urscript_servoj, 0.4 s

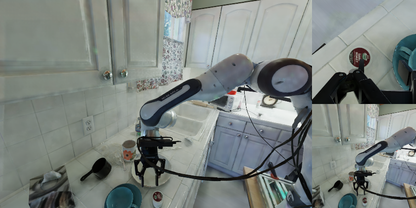R joints 0 33 7 -101 33 112 38, 565 197 89, -33 54 -78, 78 62 10, 57. Camera 392 540 579, 40 -85 -33, -90 -44 4
servoj([0.0022, 0.5673, 0.1220, -1.7544, 0.5823, 1.9493, 0.6664])
rq_move(90)

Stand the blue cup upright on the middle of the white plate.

servoj([0.1441, 0.4068, 0.1101, -1.9678, 0.4836, 2.3646, 0.6988])
rq_move(196)
